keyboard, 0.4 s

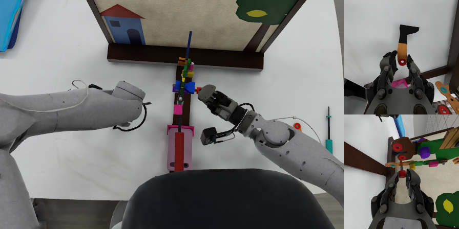R 89 936 225, -82 12 56, 4 -97 26, 19. L -153 1014 196, -14 98 15, 42 -8 90, 23. Camera 1072, 0 99 17, 100 0 0

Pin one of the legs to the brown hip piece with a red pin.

R> x19 L> d32 r15 w11 k1 e1 l16 x23
